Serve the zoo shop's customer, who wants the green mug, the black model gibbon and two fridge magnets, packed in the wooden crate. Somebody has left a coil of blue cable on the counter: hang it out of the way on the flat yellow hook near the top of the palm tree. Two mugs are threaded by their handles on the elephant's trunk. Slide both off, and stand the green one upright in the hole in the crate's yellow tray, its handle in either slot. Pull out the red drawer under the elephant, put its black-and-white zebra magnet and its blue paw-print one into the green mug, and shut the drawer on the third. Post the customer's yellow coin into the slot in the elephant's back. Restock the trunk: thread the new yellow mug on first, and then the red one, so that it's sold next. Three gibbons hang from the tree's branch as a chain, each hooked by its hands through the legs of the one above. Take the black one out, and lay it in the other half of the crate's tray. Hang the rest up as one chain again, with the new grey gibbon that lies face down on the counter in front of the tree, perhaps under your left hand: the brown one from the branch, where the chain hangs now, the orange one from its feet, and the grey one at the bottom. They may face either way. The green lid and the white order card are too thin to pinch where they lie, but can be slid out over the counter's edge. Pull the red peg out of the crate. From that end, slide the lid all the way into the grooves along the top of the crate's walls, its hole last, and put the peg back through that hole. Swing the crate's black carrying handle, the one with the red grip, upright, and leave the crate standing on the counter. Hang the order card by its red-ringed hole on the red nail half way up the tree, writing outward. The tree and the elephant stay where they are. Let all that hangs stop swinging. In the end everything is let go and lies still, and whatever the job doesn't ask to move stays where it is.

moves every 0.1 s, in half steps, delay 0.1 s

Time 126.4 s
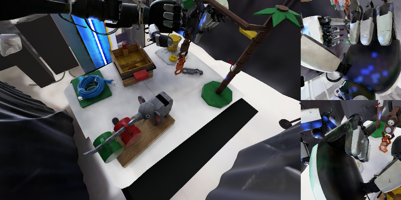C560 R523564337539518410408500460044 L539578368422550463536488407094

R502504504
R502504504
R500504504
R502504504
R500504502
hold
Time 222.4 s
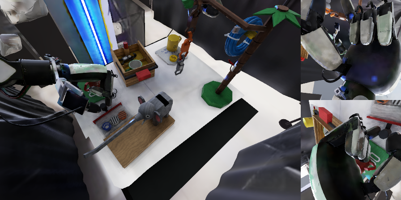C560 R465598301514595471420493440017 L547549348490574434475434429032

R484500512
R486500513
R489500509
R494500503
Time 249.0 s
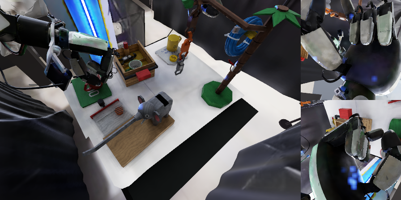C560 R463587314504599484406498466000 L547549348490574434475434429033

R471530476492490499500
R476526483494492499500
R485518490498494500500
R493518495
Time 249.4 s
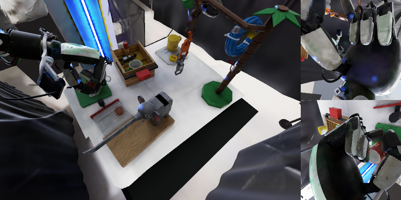C560 R459591310506598479408497461000 L547549348490574434475434429033

R498518498
R500518498
R500518500
R502516498500498500500
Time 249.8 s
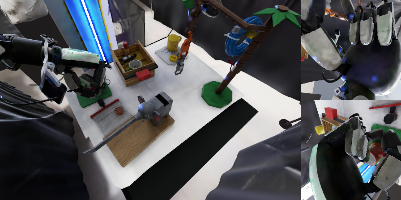C560 R458594309506598479408497460000 L547549348490574434475434429033

R500518498
R500514500
R500508500
hold
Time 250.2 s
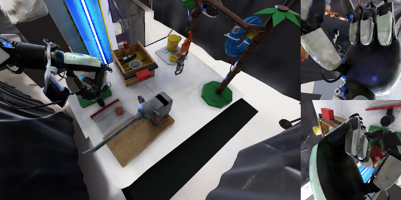C560 R458597309506598479409497459000 L547549348490574434475434429033

hold
hold
R516500482
R532500463
R544498451
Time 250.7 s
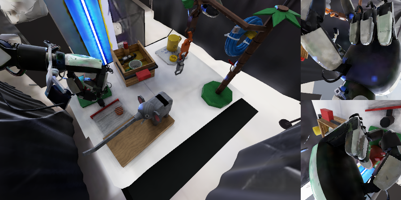C560 R460597308505598481409497459000 L547549348490574434475434429033

R544498449
R542500452
R537500458
R530500465
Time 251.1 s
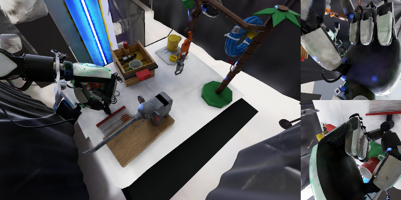C560 R468597298506598480409497459000 L547549348490574434475434429033

R523500472
R519500478
R516500482
R516500484
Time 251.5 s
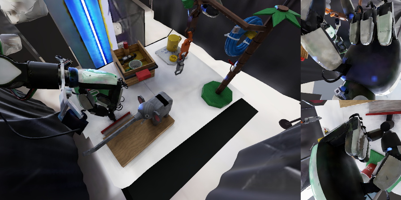C560 R471597295506598480409497459000 L547549348490574434475434429033

R512500487
R509500489
R511500489
R512500487
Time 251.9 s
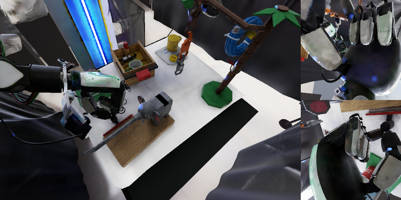C560 R473597292506598480409497459000 L547549348490574434475434429033

R509500491
R504500496
hold
hold
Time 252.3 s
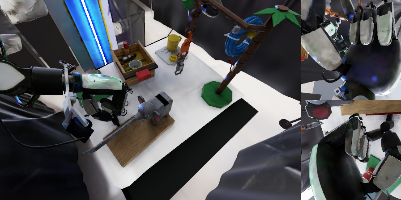C560 R474597291506598480409497459000 L547549348490574434475434429033

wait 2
R492478515498498502500 L524478487511506507500
R484458530498496502500 L549456473521512512500
R493446547496486498540 L569444476518506504500
R502448555494480497540 L570452486512498497500
R509452561494476497540 L552468488514502502500
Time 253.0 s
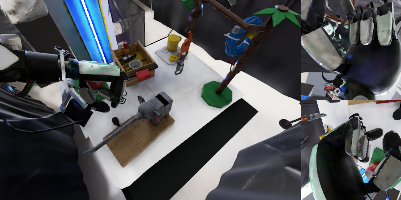C560 R473590299507597478412495452019 L554542344479580444475441423033

R510468539496484498540 L531482492508500499500
R512470540496484498536 L521490496
R515468548494480499527 L506500501
R521458561492474497517
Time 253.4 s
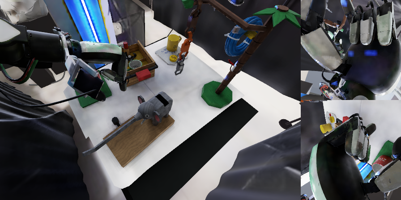C560 R475585306510597476418494444050 L557540343478582447475443422033

R517470546494480497511
R519474546496480498508
R524472553494476501506
R531466562492472499505
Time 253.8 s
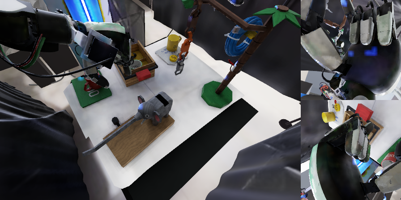C560 R479579316513596474427491432059 L557540343478582447475443422033

R526474551496478498505
R527478549496478500505
R532476554494474501500
R539472561494472499500
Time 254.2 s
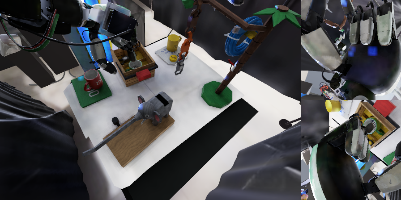C560 R483575325516595473437489423060 L557540343478582447475443422033

R544474570496468502500
R547480568494468503500
R547482562494470501500
R547486560494470501500
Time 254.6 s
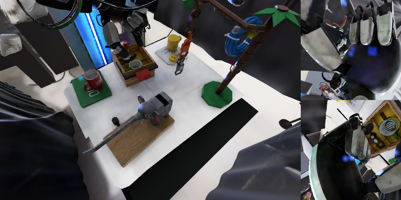C560 R491570336520594473453485413060 L557540343478582447475443422033

R549490562496470504500
R549492562496470504500
R553498563495470506500
R555504563495470506500
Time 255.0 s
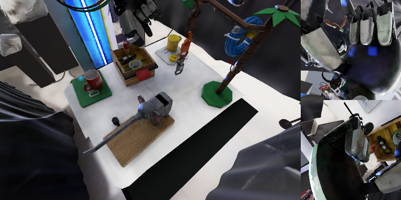C560 R500568347523594474470481407060 L557540343478582447475443422033

R555506563495470506500
R553514564497470506500
R551522562497470508500
R551528562499470510500
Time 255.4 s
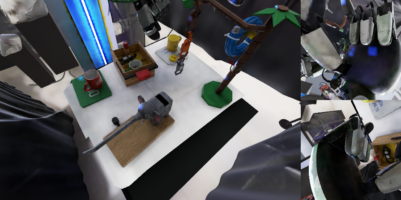C560 R510570357525594475488478403060 L557540343478582447475443422033

R533522544499480508500
R531524544499482508500
R535530542499480508500
R541534547501480508500
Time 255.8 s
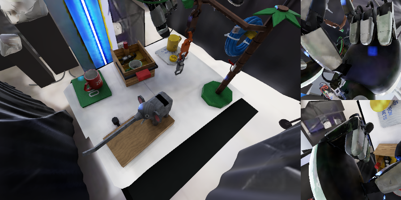C560 R517574365524595478504476403060 L557540343478582447475443422033

R531528542501482506500
R524524535501486506500
R519522528501490506500
R516520522500492504500
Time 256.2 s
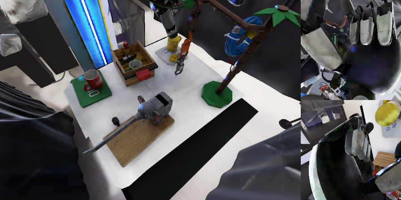C560 R523579372523595481515477404060 L557540343478582447475443422033

R512518519500492504500
R508516515502494504500
R507514511502494502500
R507512511
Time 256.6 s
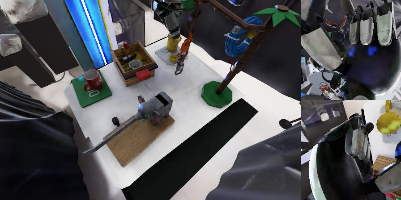C560 R525582375522596482520477405060 L557540343478582447475443422033

R507512511500496502500
R507512511500496504500
R503508508
R500506504
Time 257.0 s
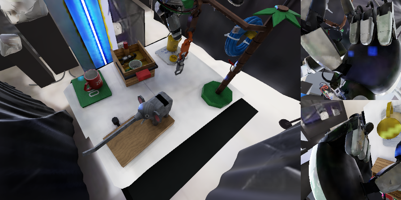C560 R527584377522596482522478405060 L557540343478582447475443422033

hold
hold
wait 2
R500514496500498500500
R501524492
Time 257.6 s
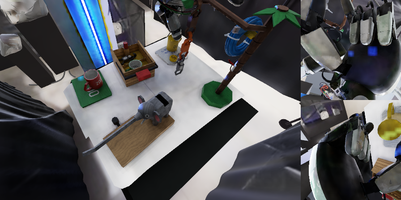C560 R527584377522596483523478405060 L557540343478582447475443422033

R501530492
R500522496
R500516500
R500514502
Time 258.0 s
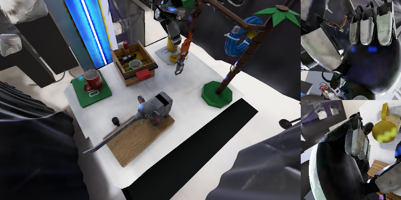C560 R527589376521596483523478405060 L557540343478582447475443422033

R502516502
R502516502
R502516502500500498500
R500510502
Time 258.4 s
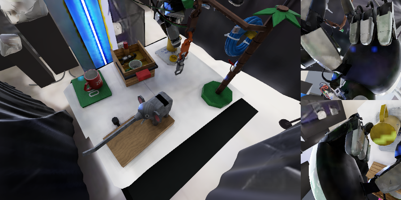C560 R527592376522596483524478405060 L557540343478582447475443422033

R500506500
hold
R500500500500500500460
R500500500500500500460
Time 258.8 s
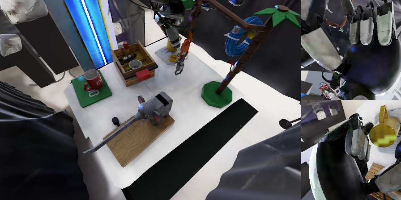C560 R527593376522596483524478405056 L557540343478582447475443422033

R500500500500500500460
R500500500500500500460
R500500500500500500460
R500500500500500500460
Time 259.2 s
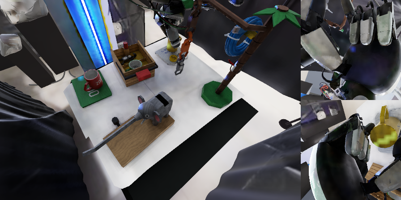C560 R527593376522596483524478405050 L557540343478582447475443422033

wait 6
R498466496500502498490
R497434494500506496490
R485420476504512486490
R474428461506518479490
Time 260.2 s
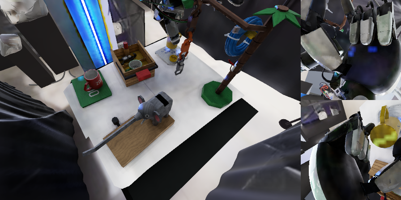C560 R527586376523596482521477405050 L557540343478582447475443422033

R451442438505524476490
R438448424503528474490
R438456424503528476490
R442462429503526478490
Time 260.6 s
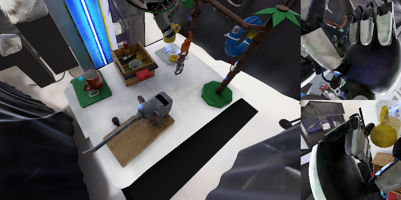C560 R517574365536591481501479402050 L557540343478582447475443422033

R443468433500524480490
R463480457501514488490
R461486455499514490490
R455488453499518488490
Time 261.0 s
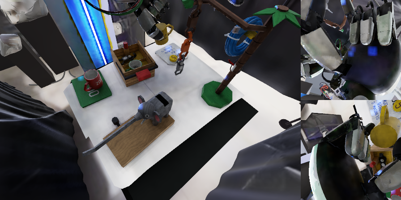C560 R510570356543587476488480403050 L557540343478582447475443422033

R442488441499520488490
R457494453499516492490
R457494451499516492490
R454494448497516488490
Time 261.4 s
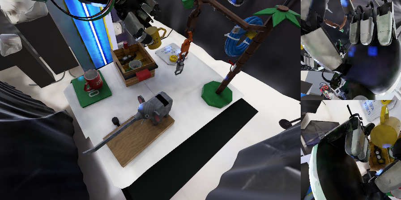C560 R502569348546584472478480404050 L557540343478582447475443422033

R443494439497520488490
R457496451499516492490
R459498451497516492490
R456498449495516489490
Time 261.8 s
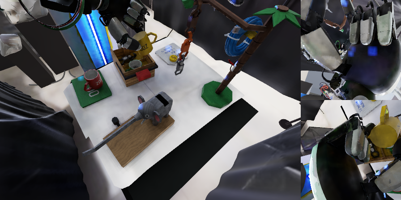C560 R495568340550580466468481407050 L557540343478582447475443422033

R445500439495520489490
R457502453497516494490
R457504451497516494490
R456502447495514491490
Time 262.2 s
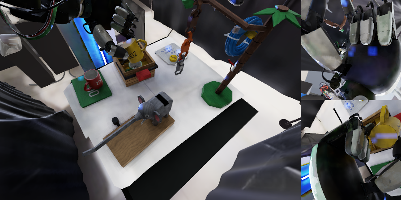C560 R487567330554574459458480411050 L557540343478582447475443422033

R445506435495518491490
R459506451496516496490
R460508449496516496490
R460506445493514491490
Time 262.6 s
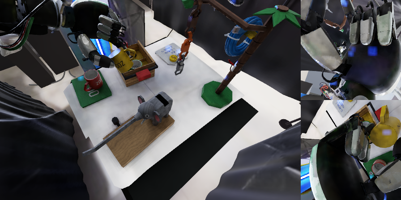C560 R480568322554569452450480415050 L557540343478582447475443422033

R447512434495518493490
R458510447496516496490
R458510445494516495490
R459510441491514491490
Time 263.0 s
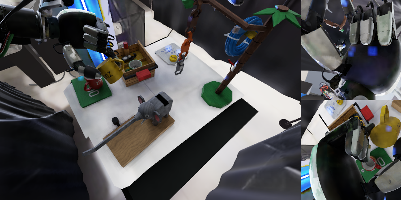C560 R473569312554563444442480421050 L557540343478582447475443422033

R451516436493516491490
R463512451496514498490
R465512452496512496490
R468510444489512489490
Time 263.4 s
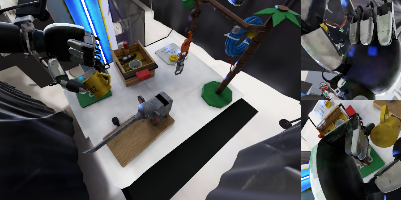C560 R466570302553556437435479427050 L557540343478582447475443422033

R459520433489514489490
R473518457496510496490
R479514459495510493490
R480510447487510486490
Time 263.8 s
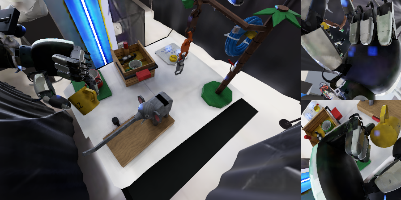C560 R460572292552548429428479434050 L557540343478582447475443422033

R472518432487514486490
R479516451493510493490
R489512454491508491490
R491508443484508484490
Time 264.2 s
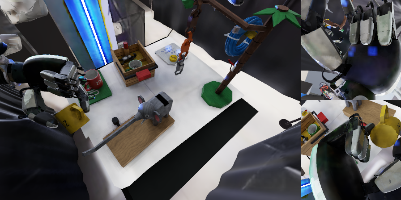C560 R456574281549537422422479441050 L557540343478582447475443422033

R489514434484510484490
R496516433482510484490
R507510438482510484490
R508510447483508486490
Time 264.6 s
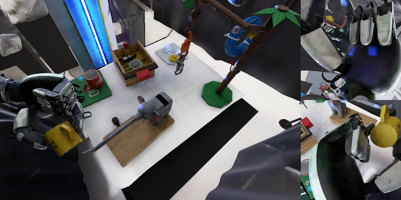C560 R455575269547521415417480449050 L557540343478582447475443422033

R507508471491504491490
R513502477491502491490
R515498478491502491490
R515496476491502491490
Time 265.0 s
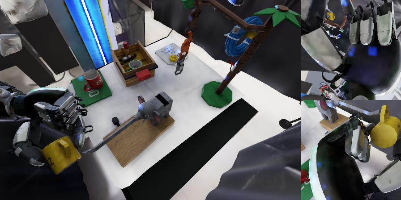C560 R456575262546511412414482453050 L557540343478582447475443422033

R514496480491502491490
R512496483493502491490
R512498487495502493490
R512498487494502495490
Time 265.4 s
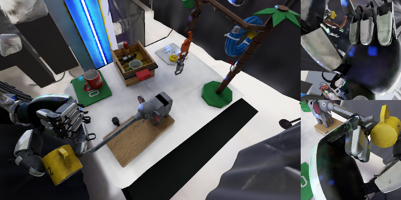C560 R458575258545505411412483455050 L557540343478582447475443422033

R510496485495502493490
R510496485495502493490
R507498493
R504498498
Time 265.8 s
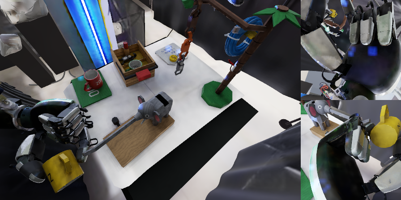C560 R460574256544501410411484457050 L557540343478582447475443422033

hold
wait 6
R505510507502498504490
R510520515505498509490
R518528520505498509490
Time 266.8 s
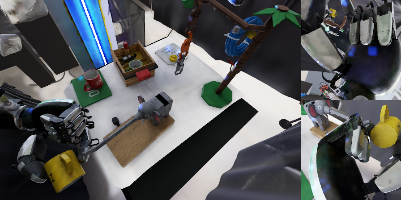C560 R460575256544501410411484457050 L557540343478582447475443422033

R521528525
R522524521502500500490
R522526521504500496490
R522526521514500487490
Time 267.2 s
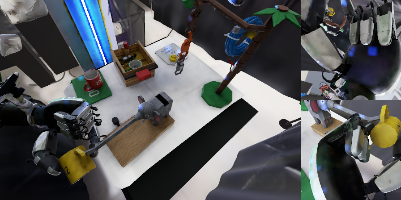C560 R464579259544503410412482456050 L557540343478582447475443422033

R523528525520500480490
R525522525523500474490
R529520528523498474490
R533514532519498478490
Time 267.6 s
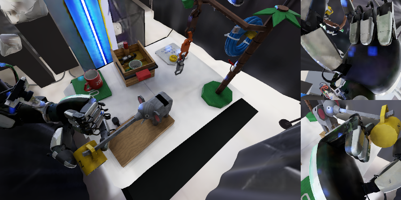C560 R468582263545508411411500455050 L557540343478582447475443422033

R536510534514498483490
R540508537509498491490
R538506537
R529506529
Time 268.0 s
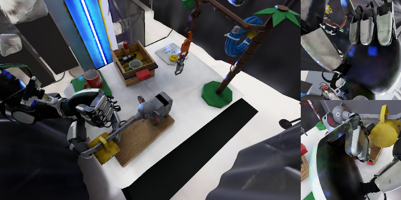C560 R475583268546510412411512455050 L557540343478582447475443422033

R522506523
R520506518
R518504518
R516504516
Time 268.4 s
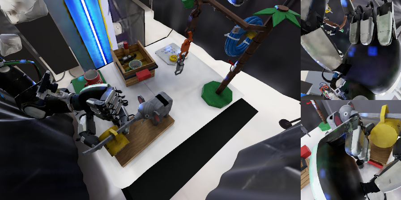C560 R479583272546510412412513455050 L557540343478582447475443422033

R514504516
R511504511
R505510509
R501516508500500502490
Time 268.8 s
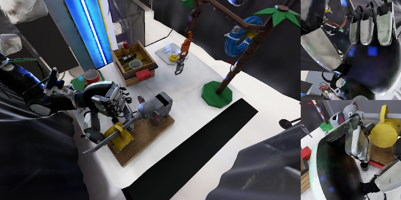C560 R481584274546510412412513455050 L557540343478582447475443422033

R501516508
R499512506
R500508504
R500508504
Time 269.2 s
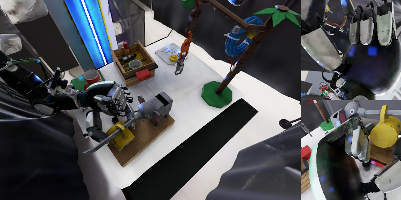C560 R481585275546510412412513455050 L557540343478582447475443422033

R500508504
R500506504
R498506502
R498506502
R498504502
R500504502
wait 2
R500502500500500502519
R500502500500500502519
R500502498500502502516
R500496500500500500510
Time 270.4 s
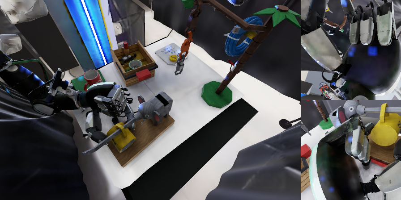C560 R481586275546511412411511455055 L557540343478582447475443422033

R500496500500500498508
R500496500500500498506
R500496498500500498505
R500496498500500500505
